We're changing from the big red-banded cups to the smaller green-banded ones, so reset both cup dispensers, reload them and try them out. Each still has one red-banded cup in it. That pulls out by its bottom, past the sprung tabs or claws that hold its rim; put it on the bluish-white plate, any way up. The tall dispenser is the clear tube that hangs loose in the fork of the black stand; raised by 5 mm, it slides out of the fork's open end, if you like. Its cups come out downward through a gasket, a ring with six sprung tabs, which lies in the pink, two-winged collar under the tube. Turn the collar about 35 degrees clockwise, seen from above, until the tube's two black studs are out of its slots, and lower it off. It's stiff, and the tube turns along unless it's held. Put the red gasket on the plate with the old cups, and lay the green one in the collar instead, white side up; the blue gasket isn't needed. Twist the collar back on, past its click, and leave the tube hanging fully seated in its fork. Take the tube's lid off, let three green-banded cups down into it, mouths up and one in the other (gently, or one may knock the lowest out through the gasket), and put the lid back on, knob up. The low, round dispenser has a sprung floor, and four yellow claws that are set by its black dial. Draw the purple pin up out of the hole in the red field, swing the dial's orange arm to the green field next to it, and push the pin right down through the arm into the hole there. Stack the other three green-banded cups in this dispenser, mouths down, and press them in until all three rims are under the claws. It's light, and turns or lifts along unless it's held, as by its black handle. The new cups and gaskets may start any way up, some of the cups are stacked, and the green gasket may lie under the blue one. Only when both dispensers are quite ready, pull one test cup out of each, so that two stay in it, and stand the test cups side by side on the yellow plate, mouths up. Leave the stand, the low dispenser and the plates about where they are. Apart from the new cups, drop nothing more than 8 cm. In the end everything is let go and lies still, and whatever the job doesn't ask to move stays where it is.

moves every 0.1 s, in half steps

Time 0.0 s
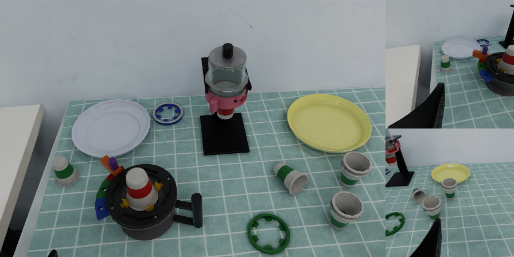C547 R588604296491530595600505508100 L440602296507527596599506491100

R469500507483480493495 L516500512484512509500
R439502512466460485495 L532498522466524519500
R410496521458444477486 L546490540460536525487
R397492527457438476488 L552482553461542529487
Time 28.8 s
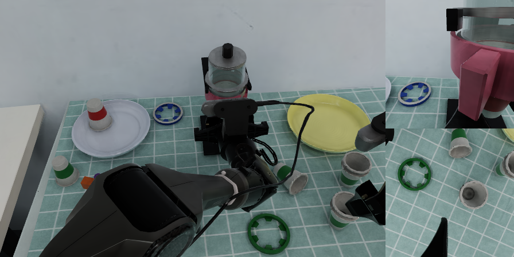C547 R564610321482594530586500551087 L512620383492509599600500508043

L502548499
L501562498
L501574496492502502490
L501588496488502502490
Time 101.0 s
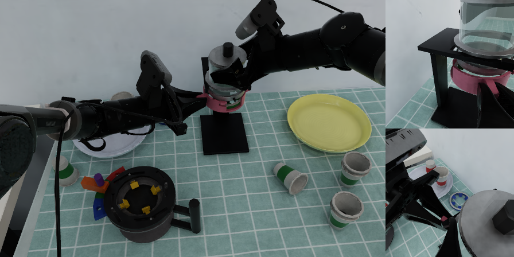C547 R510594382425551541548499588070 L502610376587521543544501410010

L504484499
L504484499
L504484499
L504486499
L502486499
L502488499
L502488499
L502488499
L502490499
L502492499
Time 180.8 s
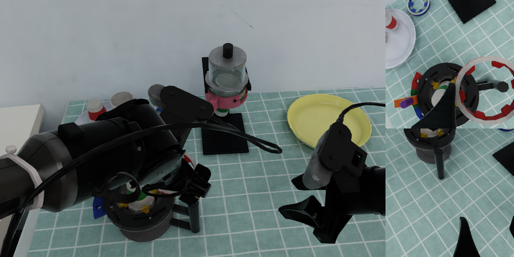C547 R529611320440573532547500588048 L487607333509587548588516456076

R340526518503470489495 L403518641490466501500
R342526517501470489500 L402536637487466498500
R376518513501478491500 L399554629485466492500
R411512509502484493500 L400564623486468488500
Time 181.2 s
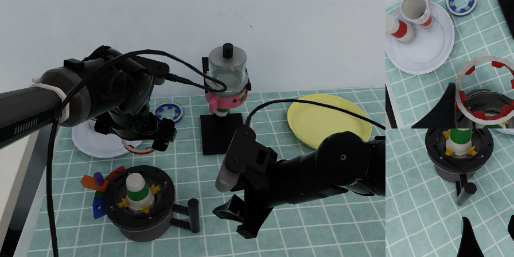C547 R506617322440577522533498594045 L471614356501591542596511474076

R453504502501490498500 L399576615489470485500
R477498499 L399584608490472482500
R491494499 L401594601493478485500
R491490499 L405600598498482486500
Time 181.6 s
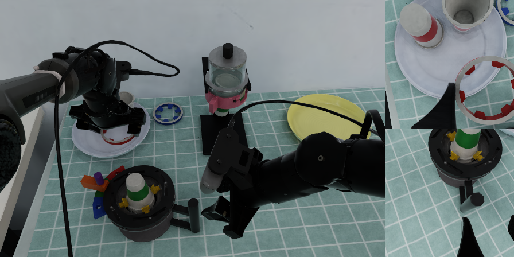C547 R503618323441578521531498595045 L455627371502593536599503488076

R491490499 L438566565501490491500
R493492498 L471528536505496494500
R497496497 L495500518506500498500
L505490515508502498500
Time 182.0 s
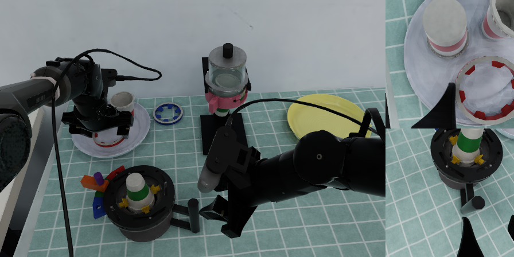C547 R502617322440578520530498595045 L447637377503594534600500493076

L504492513508500498500
L504494511506500498500
L502496508
L501496504
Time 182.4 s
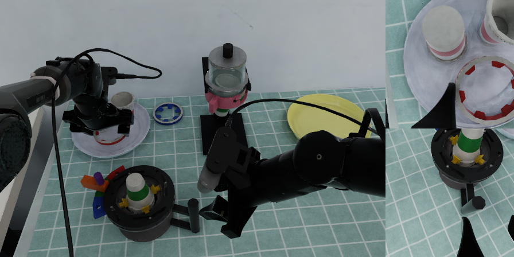C547 R502617322440578520530498595045 L447636379503593536600499493076

L501498504
hold
hold
hold
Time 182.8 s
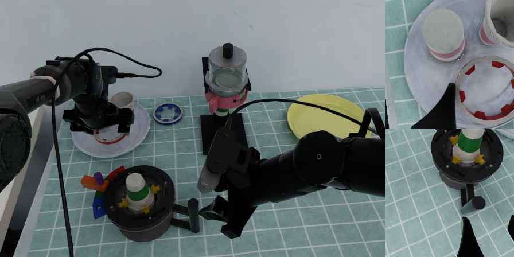C547 R502617322440578520530498595045 L447636379503593537600499493076

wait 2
R483516505499500498500 L502514501
R466532511497498497500 L503530503496500501500
R462542512496500495500 L503538503494500502500
R466546512494500495500 L500540500492500500500
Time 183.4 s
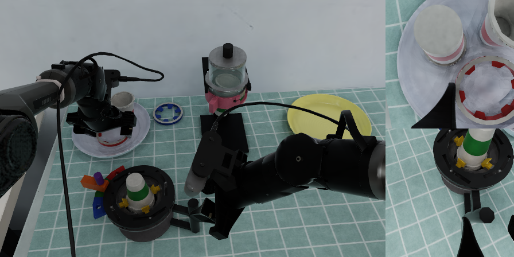C547 R497622323441579518527499596045 L448640380504593535600499492076

R476538511 L499532498494500502500
R483528512497502497500 L499524496
R488516510499502498487 L499514496496500501514
R494508506500504500487 L497508497496500501510
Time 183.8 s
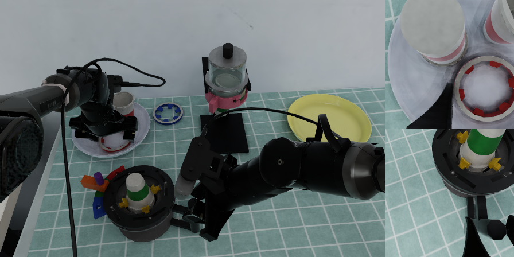C547 R494625324442580516526499596035 L448643380503594534600499492084

R497506505500504500494 L497506497498500501505
R499506504 L496506495
R500506506 L498506494
R500506506 L498506494
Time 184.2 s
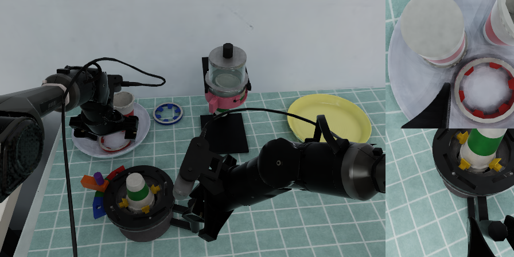C547 R494626324442580517527499596032 L448643380504594534600499492087

R502506506500502500475 L498506494
R501504504500502500475 L498506494
R501502502500500500488 L498506494
R501502502500500500490 L499504496
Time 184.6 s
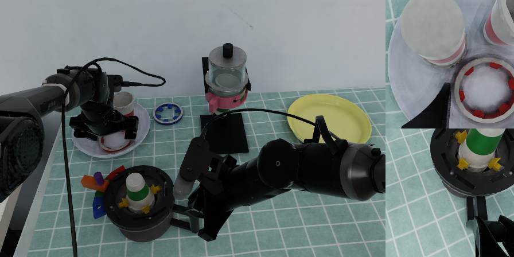C547 R494626324443580517528499596018 L448643380503594534600499492087

R501502502500500500490 L499504496
R501502502500500500490 L499504496
L501502496
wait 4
L499484496
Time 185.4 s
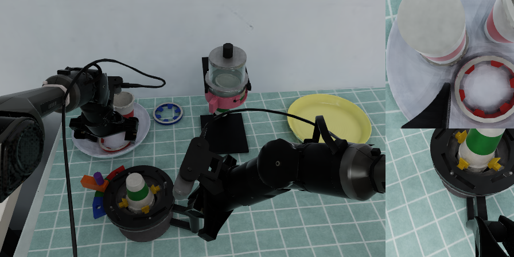C547 R494626324442580517527499596018 L448644379503594533600499492087

L500470492
L506438479499504498500
L514406471503508495500
L534384439506522486500
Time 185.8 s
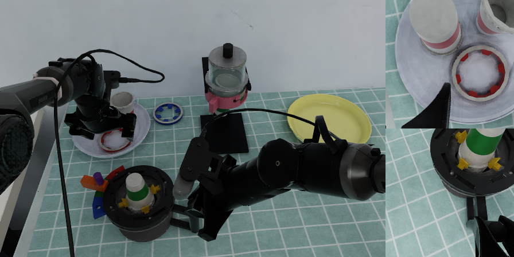C547 R494626324442580517527499596018 L449635375506595532599498489087

L552376411507532475500
L563386386515544468486
L564394376525548465486
L565414369542552473482
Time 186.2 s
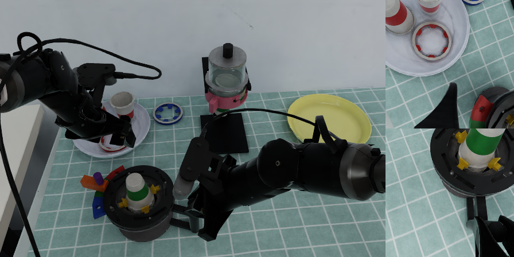C547 R494626324442580517527499596018 L460617354530590533592482465070

L565426369556550477488
L551462373568544498489
L537490382576538514494
L516498430556522518500
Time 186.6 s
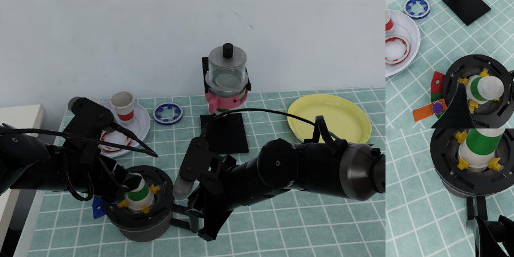C547 R494626324442580517527499596018 L469613331545575549578495437057

L501494475531508513500
L495486504516498505500
L495486510509496501500
L496488507506498500500
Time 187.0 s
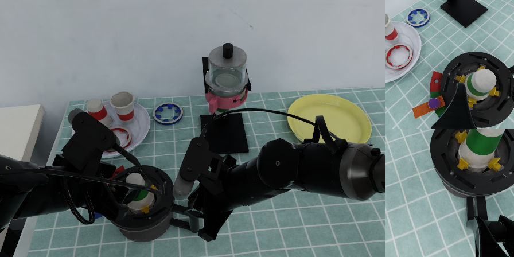C547 R494626324442580517527499596018 L469612329543572555576503436057

L497490505
L497490505
L497492505
L497496503
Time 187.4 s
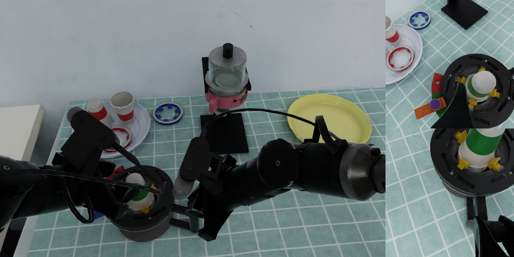C547 R494626324442580517527499596018 L469611330543571556576504436057

L499498502
hold
hold
hold
L507516504494500502500
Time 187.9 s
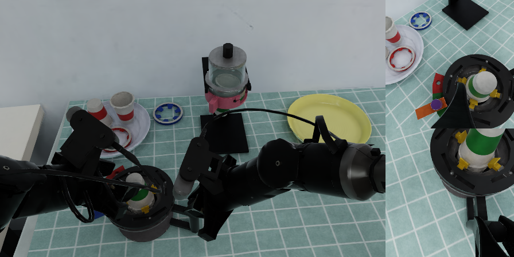C547 R494626324442580517527499596018 L469611330543571556577504436057

L516532510488502502500
L519542515484502503500
L519544519484504503500
L515536516489504504500
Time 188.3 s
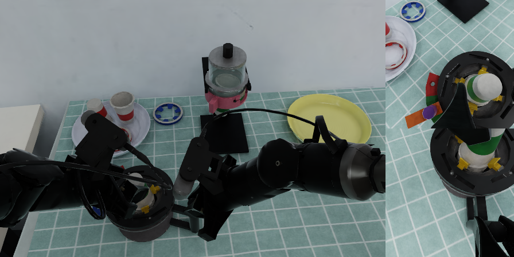C547 R494626324442580517527499596018 L471617332543575550576500435057

L513530515490504503500
L509518510494502502491
L505510509498502501491
L504506505498502501495
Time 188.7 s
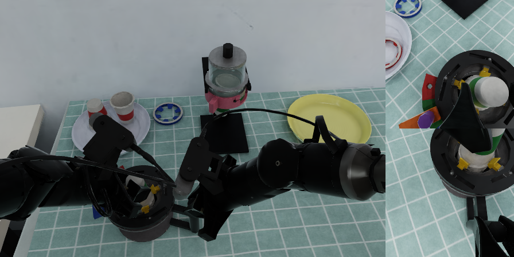C547 R494626324442580517527499596018 L472620332543577548576499434048

L504504505
L502504506
L504504505
L503502503500500500476
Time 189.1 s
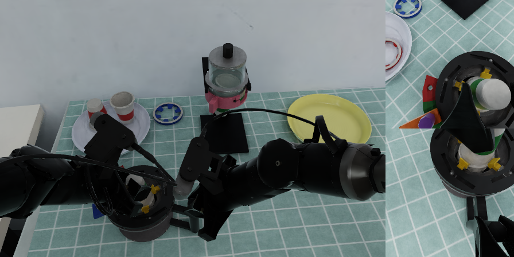C547 R494626324442580517527499596018 L472620333543577548575499434041

L502502501500500500476
L502502499500500500489
L500500500500500500491
L500500500500500500491
L500500500500500500491
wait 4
L500492500
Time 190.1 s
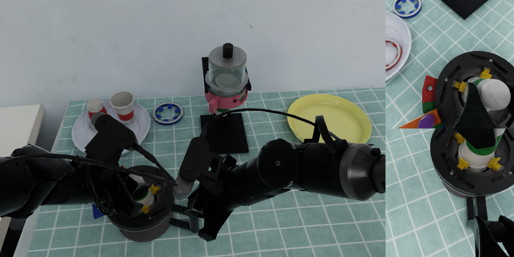C547 R494626324442580517527499596018 L473620333543577548575499434034

L500482500
L500470500
L500458500
L500444500
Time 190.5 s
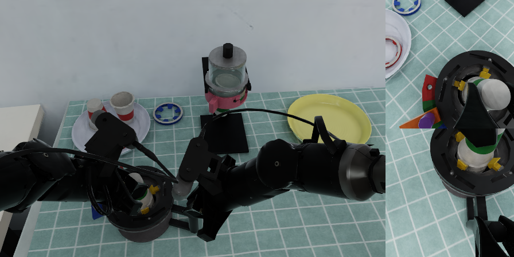C547 R494626324442580517527499596018 L472619333542578546575499434034

L503436503
L502436501
L499448496
L499448496
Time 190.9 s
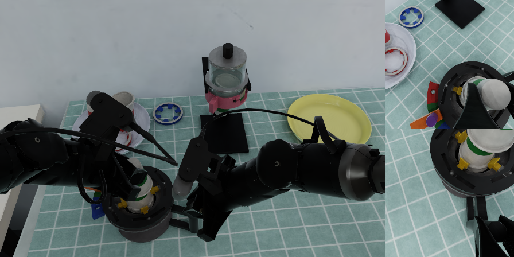C547 R494626324442580517527499596018 L473611333543577547575499434034

L496448495
R502500499500500500533 L496462495
R502500499500500500533 L494478495
R502500499500500500522 L495488497
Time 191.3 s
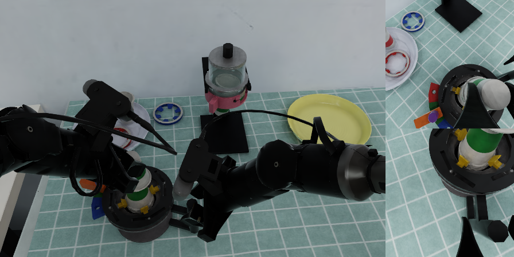C547 R494627324443580517527500596047 L474605333543577547575499433034

R499494498 L495490497
R500494500 L496490499
R500494500 L496490499
R499494498 L496492499
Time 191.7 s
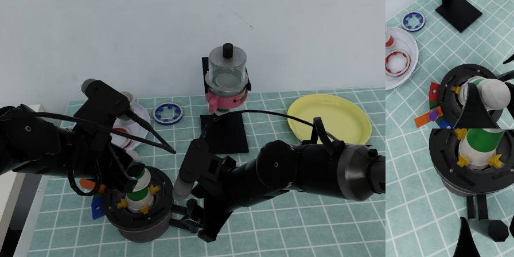C547 R494627324443580517527500596049 L473605333543577547575499434034

R500494500 L498494499
R498494501 L498496499
R508482498
R515472495
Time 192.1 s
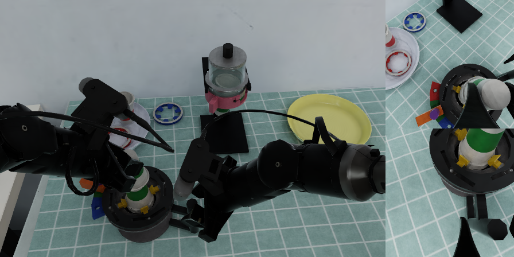C547 R494626324442580517527499596049 L473604333543577547575499434034

R535446491497504503500 L501486504496486487490
R552430486490506503500 L500472506490472474490
R553418490477526513509 L510460512480456454490
R547414498463546524509 L521454513473446439490
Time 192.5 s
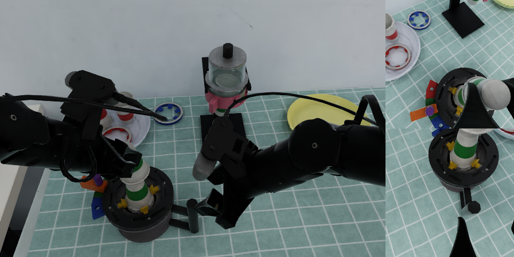C547 R502613324440578518536506593055 L473600334546574550584484447034

R536412508454562535513 L532450515466442429490
R529410512448570541509 L538448515462442424490
R520408519446570548511 L543446518459446421490
R517408522444570551507 L546450521456448419490
